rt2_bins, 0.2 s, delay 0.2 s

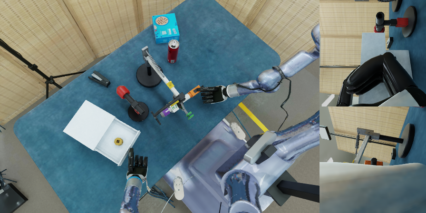R 378 -94 109, 88 45 17, 22 -6 -97, 30, tips -23 94 113, -43 116 139, -31 76 72, -48 78 65, -63 79 55. L 360 315 138, 96 -29 0, 0 0 -100, 13, tips 8 97 109, 30 108 136, 29 79 84, 44 75 72, 59 76 62. Camera 242 261 920, 22 -19 -96, -65 -76 0

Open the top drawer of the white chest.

0 128 128 128 128 128 128 254 128 128 128 128 128 128 128 128 128 128 128 128 128 128 128 128 127 128 128 128 127 186 128 128 128 128 128 128 128 128 128 128 128 128 128 128 128
